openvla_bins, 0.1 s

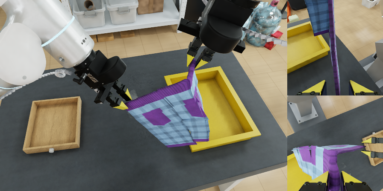R 117 -78 515, -25 61 75, -94 -33 -4, 11. L -55 20 657, 59 63 51, -30 76 -58, 24. Camera 862, 0 -59 -81

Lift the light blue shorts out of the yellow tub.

128 128 128 128 128 128 0 128 128 128 128 128 128 0
